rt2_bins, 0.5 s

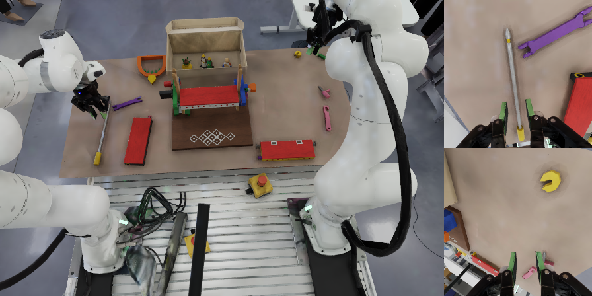R 618 -446 113, -40 27 -87, 28 -87 -40, 34. L 398 428 68, -18 1 -98, -6 -100 1, 29. Camera -193 -21 939, 43 -2 -90, -7 -100 -1

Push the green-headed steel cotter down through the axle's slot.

0 159 89 111 101 81 175 153 128 128 128 128 128 128 166
